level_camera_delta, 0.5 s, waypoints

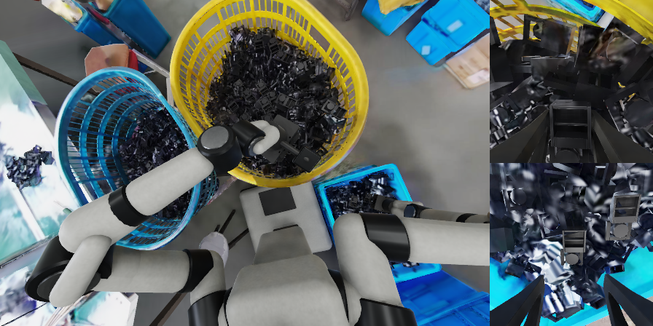R 455 903 -143, 0 100 0, -96 0 27, 51. L 24 475 72, 36 93 -7, -58 16 -80, 35. Camera 1256, -20 98 5, 98 20 0

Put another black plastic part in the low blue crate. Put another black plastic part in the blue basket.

R500500500500500500501 L345415498494436492465
